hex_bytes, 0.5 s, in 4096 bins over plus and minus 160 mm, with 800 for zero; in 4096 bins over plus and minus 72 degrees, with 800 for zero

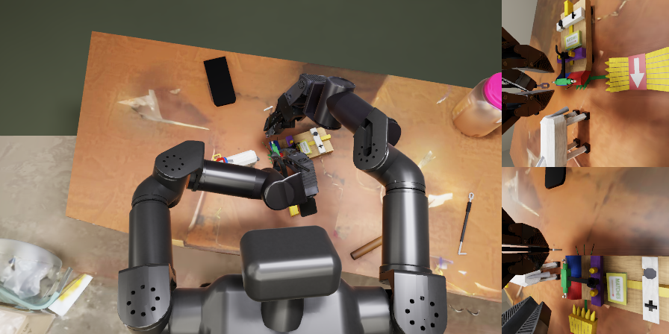R 71 1197 534, -46 87 -16, 32 -1 -95, 8. L 106 1188 446, -17 81 56, -96 0 -29, 29. Camera 1315, 1 95 32, 100 -1 0

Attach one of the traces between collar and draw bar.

800800800800800800FFF8127FB8187FB8047F2B66
